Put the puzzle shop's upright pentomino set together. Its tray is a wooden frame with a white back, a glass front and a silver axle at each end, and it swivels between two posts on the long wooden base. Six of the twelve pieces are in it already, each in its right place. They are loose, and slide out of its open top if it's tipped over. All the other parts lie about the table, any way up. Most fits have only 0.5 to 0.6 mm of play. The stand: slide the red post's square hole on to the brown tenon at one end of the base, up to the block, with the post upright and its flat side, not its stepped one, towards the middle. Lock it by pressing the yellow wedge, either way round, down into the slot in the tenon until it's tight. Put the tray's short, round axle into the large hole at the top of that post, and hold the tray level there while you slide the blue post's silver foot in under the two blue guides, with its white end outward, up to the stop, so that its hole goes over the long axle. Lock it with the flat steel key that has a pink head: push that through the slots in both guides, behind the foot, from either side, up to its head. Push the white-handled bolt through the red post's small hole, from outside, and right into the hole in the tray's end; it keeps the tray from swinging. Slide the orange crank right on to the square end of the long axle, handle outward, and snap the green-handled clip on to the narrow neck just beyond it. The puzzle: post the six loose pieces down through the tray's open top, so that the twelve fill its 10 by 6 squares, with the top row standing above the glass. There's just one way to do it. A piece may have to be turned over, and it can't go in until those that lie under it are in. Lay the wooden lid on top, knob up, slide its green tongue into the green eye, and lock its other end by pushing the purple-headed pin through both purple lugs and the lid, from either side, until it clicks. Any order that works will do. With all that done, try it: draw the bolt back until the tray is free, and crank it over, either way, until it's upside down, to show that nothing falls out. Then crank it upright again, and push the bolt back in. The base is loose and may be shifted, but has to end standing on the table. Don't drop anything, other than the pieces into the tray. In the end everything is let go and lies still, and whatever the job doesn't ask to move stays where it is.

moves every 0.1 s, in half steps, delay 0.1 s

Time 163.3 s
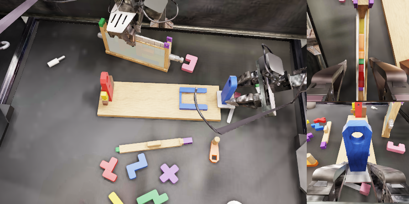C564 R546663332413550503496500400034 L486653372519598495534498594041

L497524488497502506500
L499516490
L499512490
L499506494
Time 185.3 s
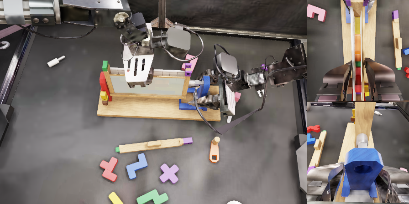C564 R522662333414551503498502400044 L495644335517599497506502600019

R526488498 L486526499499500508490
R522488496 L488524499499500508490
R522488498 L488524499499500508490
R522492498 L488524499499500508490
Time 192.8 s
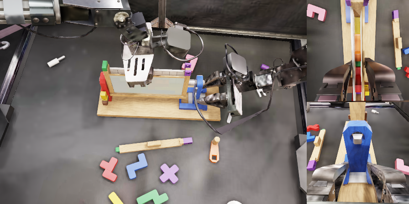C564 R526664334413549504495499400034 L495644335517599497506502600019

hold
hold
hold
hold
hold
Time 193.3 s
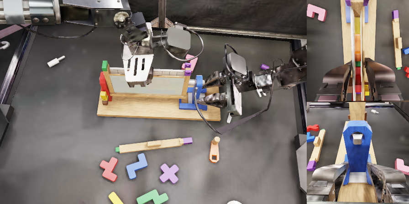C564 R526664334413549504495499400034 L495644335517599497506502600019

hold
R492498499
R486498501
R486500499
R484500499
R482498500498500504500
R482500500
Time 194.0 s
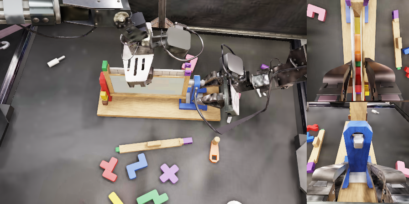C564 R524664334413549504495500400034 L495644335517599497506502600019

R482498498
R482496498
R484498497500498502500
R488496497
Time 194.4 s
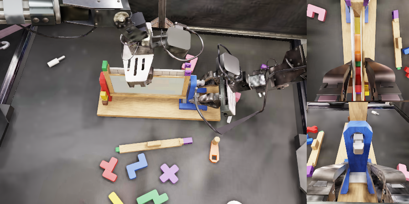C564 R522664334413549505495500400034 L495644335517599497506502600019

R492498497
R494498497
R492496497
R492496497
R494498497
R494498497
R496498498
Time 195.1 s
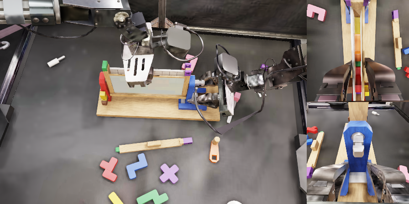C564 R521664334413548504495500400034 L495644335517599497506502600019

R498498496
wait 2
R498498500500500500514
R500498500500500500511 L500502502
R504504502500500498506
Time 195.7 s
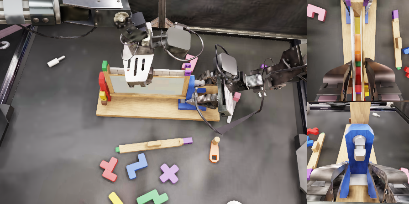C564 R520664332412547503497500400045 L495644335517599497506502600019

R511506509
R529496508 L494512499498500504490
R543486508 L490522499499500506490
R551482506 L488528499499500508490
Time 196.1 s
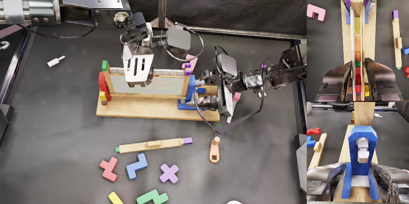C564 R521663332412547502498500400045 L495644335517599497506502600019

R541490504500504496500 L486526499499500508490
R535492505498506496500 L488526499499500508490
R530492501498504496500 L488526499499500508490
R531492505498504496500 L488526499499500506490
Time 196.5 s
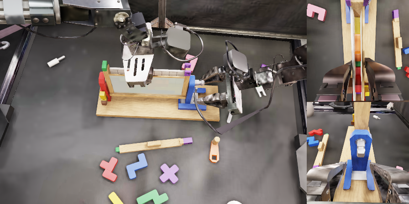C564 R525659332412547502498501400045 L495644335516599498506502600019

R529492508500506496500 L488526499499500508490
R528494504498506496500 L488524499499500508490
R528496504498504496500 L488524499499500508490
R529496506498504496500 L490524499499500506490
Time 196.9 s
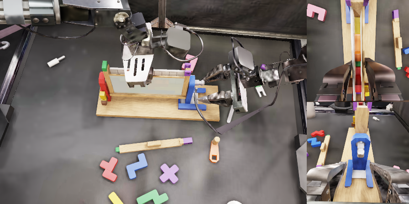C564 R527656332412547502498501400045 L495644335516599498506502600019

R525498506500504496500 L490522499499500506490
R520504504498506496500 L492520499499500506490
R516506505498506496500 L490522499499498506490
R516508505498506496500 L492520499499498506490
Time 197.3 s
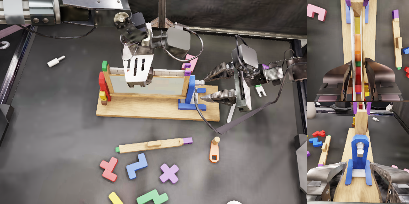C564 R529655332412547502498501400045 L495644335516599498506502600019

R516508505498506496500 L492520499499500506490
R516510505498506496500 L492520501
R512506505 L492520499499500506490
R506504505 L492520499499500506490
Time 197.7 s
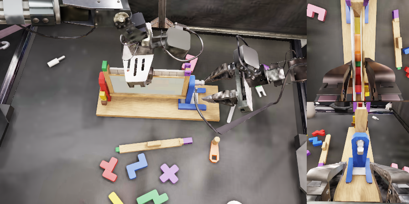C564 R530656332412548503497500400045 L495644335516599498506502600019

R504504502 L492520499499500506490
L490520501
L492520499499500506490
L490520501499498506490
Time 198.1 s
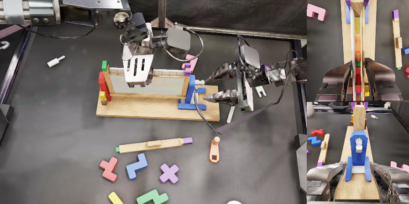C564 R530656333412548504496500400045 L495644335516599498506502600019

L490520501499500506490
R506502501487508491494 L492520499499500506490
R510504503477516484494 L490522499499500506490
R514502505472520480500 L490520501499498506490
R513500507472520478500 L490520501499500506490
R511500509472520478500 L490520501499500506490
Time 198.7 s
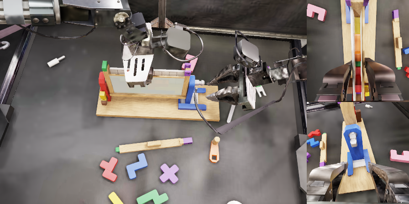C564 R534658333418557505483484403039 L495644335516599498506502600019

R509498509474518478500 L490522499499500506490
R511498509476518478500 L492520499499500506490
R511498511476518478500 L490522501499498506490
R513498513476518478500 L492520499499498506490
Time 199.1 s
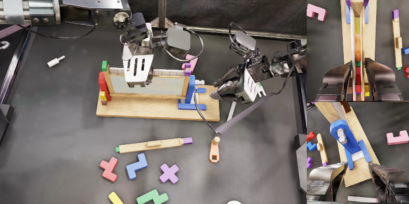C564 R537659334428569503465468412039 L495644335516599498506502600019

R513498513476518478500 L492520501499500506490
R515498513476518478500 L490522501499500506490
R513496515478518478500 L492520499499500506490
R516496517476518478500 L492520499499498506490
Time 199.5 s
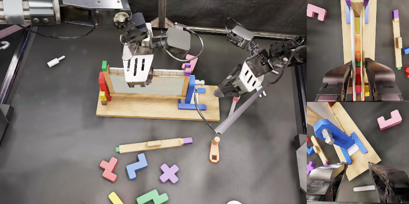C564 R541660335440580498445457428039 L495644335516599498506502600019

R516496517476518478500 L492520499499500506490
R518498519476520478500 L492520499499500506490
R518500521474522478500 L490520501499498506490
R518500523474522478500 L490520501499500506490
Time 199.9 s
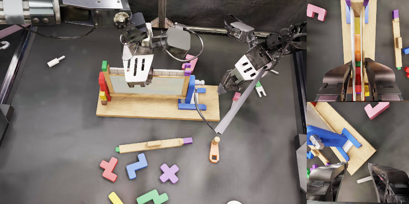C564 R545660336450586490430453446039 L495644335516599498506502600019

R518500525474522478500 L492520499499500506490
R518500523474522478500 L490520501499500506490
R520500520474522478500 L492520499499500506490
R518500521474522478500 L492520501499498506490
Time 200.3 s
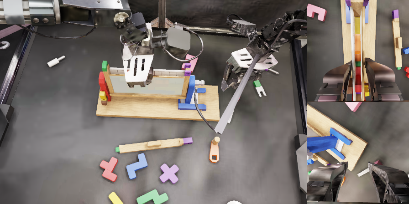C564 R549660337460590480417456467039 L495644335516599498506502600019

R518500523472522478500 L490520501499498506490
R518500523472522478500 L492520499499500506490
R518500523472522480500 L490520501499500506490
R518500523474524480500 L490520501
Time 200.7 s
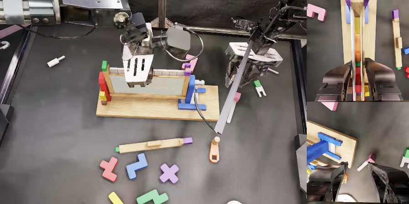C564 R552661339468590470408462486039 L495644335516599498506502600019

R518500523474524478500 L492520501
R518498523474524478500 L490522501499498506490
R516498521472522478500 L492520499499500506490
R516496521472524480500 L490518503
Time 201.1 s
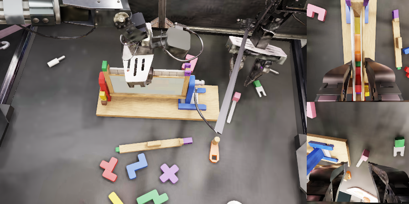C564 R556661340475586456403477510039 L495644335516599498506502600019

R516498523472524480500 L492520499499500506490
R516498521472524478500 L492520501
R516496521472524478500 L492520499499500506490
R507504509481516486500 L492520499499500506490
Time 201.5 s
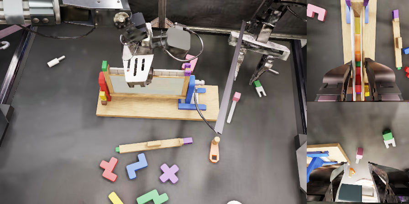C564 R559661342477580445404491527039 L495644335516599498506502600019

R500512502491508493500 L492520501
R494516499498504496500 L492520499499500506490
R494516497 L492520499499498506490
R493516493498502498500 L490520501499498506490
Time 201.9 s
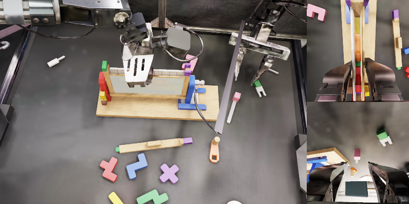C564 R560663342478577441406499534039 L495644335516599498506502600019

R493516489 L490520501
R493516489498500496500 L492520499499500506490
R493514491 L490520501499500506490
R493510491 L492520499499500506490
